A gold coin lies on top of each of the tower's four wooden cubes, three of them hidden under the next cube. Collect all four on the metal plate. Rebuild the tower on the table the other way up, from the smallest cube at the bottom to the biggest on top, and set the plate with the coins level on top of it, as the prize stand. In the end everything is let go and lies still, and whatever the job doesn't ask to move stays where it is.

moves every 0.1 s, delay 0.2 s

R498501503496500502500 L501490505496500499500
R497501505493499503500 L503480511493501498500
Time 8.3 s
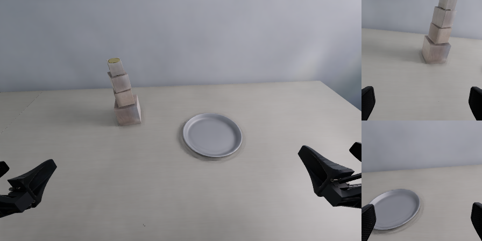C545 R560560295485519597599510513100 L422568294509529595599486494100

R494501509490499506486 L505468519491501498489
R492499512489499508486 L506460524491500497489
R491498514489500509493 L507460526491500497495
R490499516490500511488 L508464528490499498493
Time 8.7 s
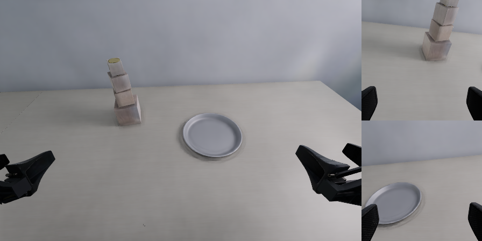C545 R559562296484528595598514512090 L422564297510538592599485496092

R489500517490501512488 L508469530489499499493
R489501517490502512493 L508471532489498500500
R488502517490502512489 L508475535489496501494
R488503518490503513489 L509479538489495501494
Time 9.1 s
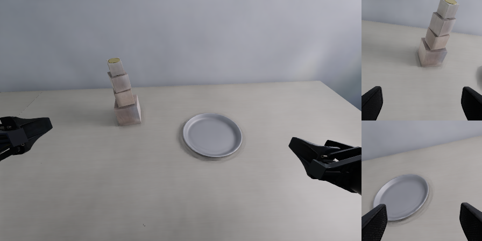C545 R556563301481538590596526510075 L424552306510548587598482498083

R488504518491503512494 L509483538489495501500
R488505518491504512490 L510487539490494501495
R487507518491505512490 L512489540491494502495
R488507517491505512495 L513491539492493502500
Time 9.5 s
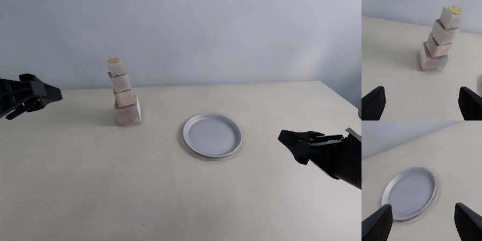C545 R552566306477547585592539503062 L427546318505559581598483506076

R487508516491506512491 L514494540493492503495
R487510516491506512491 L516497541493491503500
R488511516491506512495 L516497539494491504500
R488512515491507511492 L517500539496490504500
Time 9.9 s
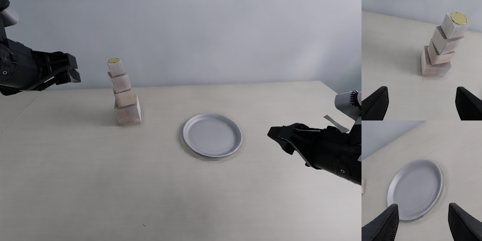C545 R548570310475554581586550493049 L432545332498568574598487515070

R488513515491507511492 L518502538497489504500
R488514514491507511500 L519504537498489504500
R488515514491508511494 L520505536499488505500
R488516513491508511494 L521506536501488505500
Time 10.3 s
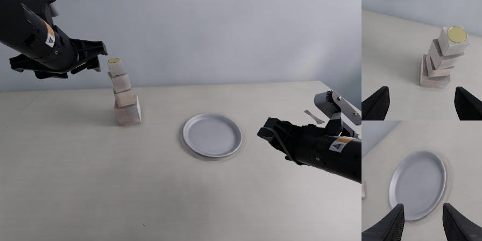C545 R544575314475560576579558480039 L437546344487571569596493526068

R488515512492507510500 L520507534501488505500
R486520512490508511500 L519507533503487505500
R484523513489509513500 L519506532505487505500
R483527512487511514500 L513503521504491504500
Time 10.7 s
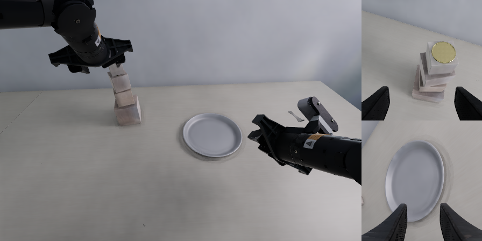C545 R541582317475567570569563464034 L444549356475571566593498537068

R483528510488512513500 L507500510503495502500
R488519507492508509500 L502497503502498501500
R490516506493508508500 L500495501
R491515506494508508500 L501495501
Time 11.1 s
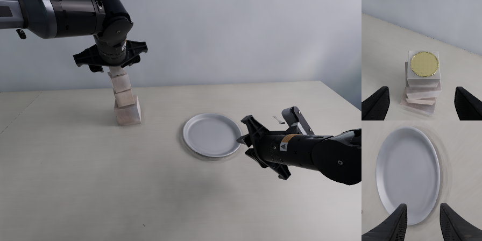C545 R537591320474573563554565447034 L449552363467568566590500544068

R490516506494507507500 L501495501
R491514506495506506500 L501497500
R492511505496504505500
R493509504497504504500
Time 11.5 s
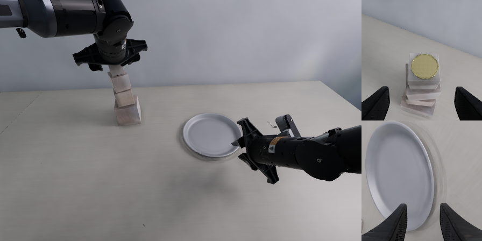C545 R534596321474576560543565437034 L449551363467567567589499545068

R493508503498503503500
R494507504498503503500
R495507504498504504500
R495506504498504503500
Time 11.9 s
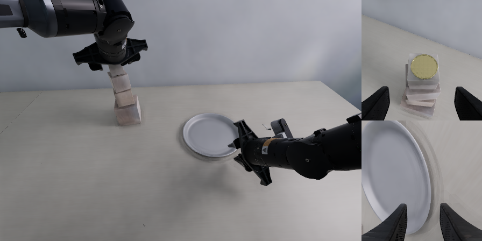C545 R533600322473577558538564433034 L449551363467566567589499545068

R496504503
R497502502
R498501502
R498500502
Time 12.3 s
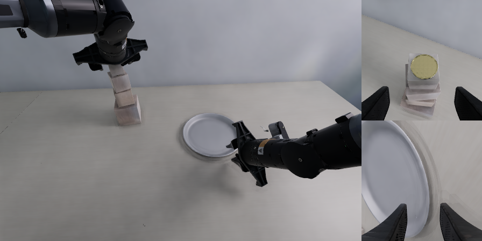C545 R532602322473578557533563430034 L449551363467566567589499545068

R499500502
R499500502
hold
hold
hold
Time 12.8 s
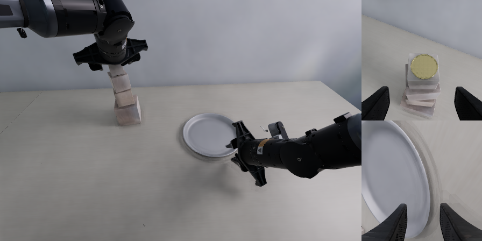C545 R531602323473578557533563430034 L449551363467566567589499545068

hold
hold
R498509504500500500485 L496506510
R496518509500500500485 L491512520
R496518510500500501492 L489516526500500500494
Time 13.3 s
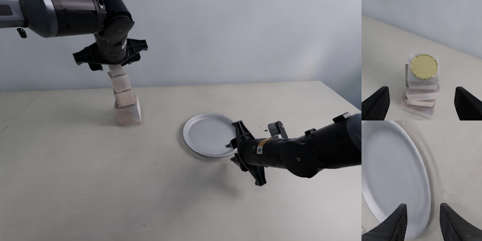C545 R531602323473578557533563430027 L449551363466567567589500545068

R496513509 L487516526501500500494
R496508507 L489512523
R498505505 L494506516
R500504503 L497501511
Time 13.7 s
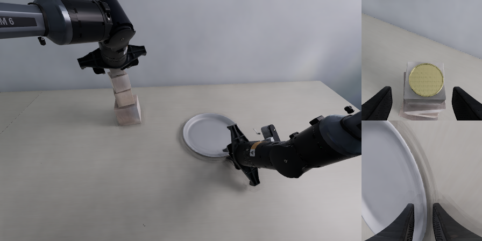C545 R530607326473577557534563430019 L445557369465567565588501547063

R501505500 L498499507
R502505499498501500482 L498498506501501500460
R502504498498501499482 L498498505501501500460
R502503498498501500494 L498498504501501500460
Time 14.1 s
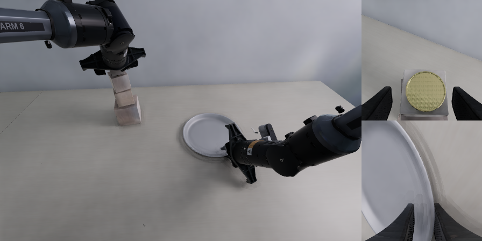C545 R529608327472576558533565431013 L445559372465567565588501547056

R502502498 L498498504501501500463
R502501498 L498498504501501500463
R502501499 L499498503501501500463
R502495499 L500493502
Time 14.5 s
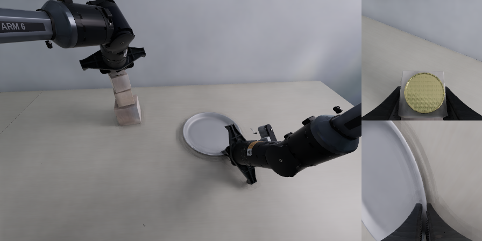C545 R529608327472577558534564431002 L444559372465567566588501547038

R501489499500501500499 L501488500
R501485499 L501485499
R500481500 L500484497
R499483502 L499489495
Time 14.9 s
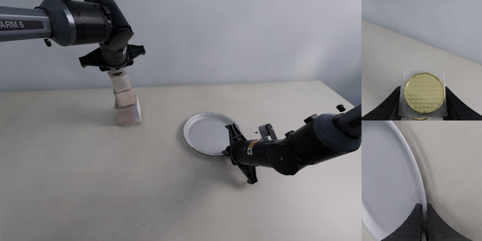C545 R529608327473578556534563430003 L445557373466566567589501545038

R498486504503499501499 L499494494
R497489505503499501499 L499496495
R497490505504499501499 L500496495
R497490506504499501499 L500496495
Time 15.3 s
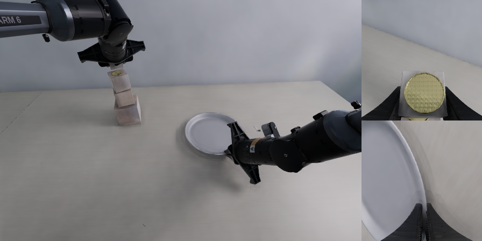C545 R530606326474579555533561428003 L445554374466565568590501544038

R497490506504499501499 L500497495
R497491505504499501499 L500497496
R498494504503499501499 L500497497
R498496503 L500498499
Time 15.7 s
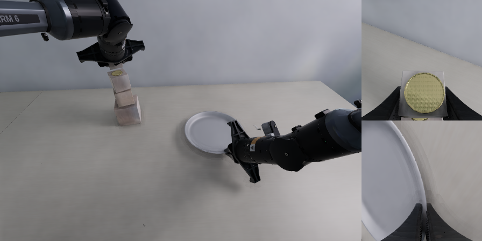C545 R530605326474579556533562429003 L444554373466566567589501545038

R499498502
hold
hold
hold
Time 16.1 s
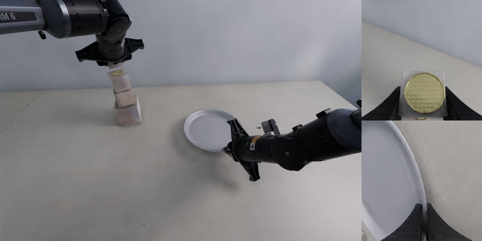C545 R529603327473577557533563430003 L444553373466566567589500546038

hold
hold
R499501489500499500499 L506501496500504500490
R498501479500497500499 L512500492500508500490
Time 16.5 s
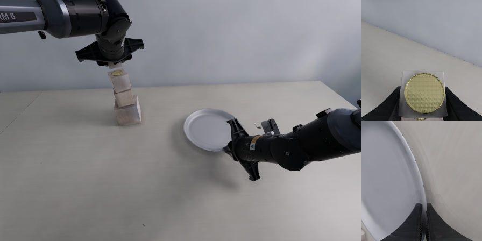C545 R529603327473577557533564430003 L444553373466566567589500546038

R499505465499495500499 L519501486499514500490
R498509456499493500499 L528502483500520500490
R499509463499494500499 L527503486500518500490
R499516470499495500499 L530503484500519500490
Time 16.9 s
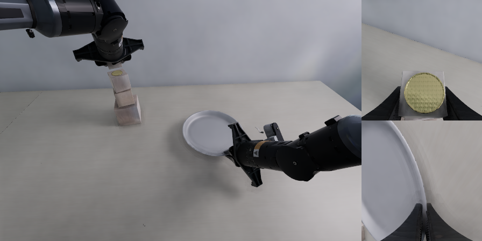C545 R529603321470576557535565432003 L446552370470566569592501539038

R499522474500496501499 L533504482500522500490
R499520481499497500499 L537506478500525500490
R501514487 L539507477500526500490
R502508492 L539511477500527500490
